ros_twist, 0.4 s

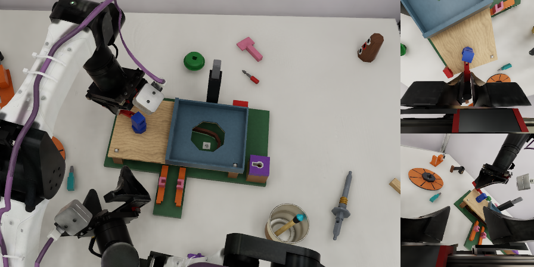R 254 166 104, 92 39 1, 31 -75 58, 90. L 422 155 106, -18 -34 -92, -88 47 0, 18. Camera -12 22 863, 44 -4 -90, -1 -100 4

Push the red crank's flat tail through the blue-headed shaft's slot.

right_twist: {linear: {x: 0.000, y: 0.000, z: 0.000}, angular: {x: 0.00, y: 0.00, z: 0.00}}
right_gripper: {position: 0.091}
left_twist: {linear: {x: 0.005, y: -0.008, z: -0.006}, angular: {x: -0.03, y: -0.06, z: -0.25}}
left_gripper: {position: 0.000}
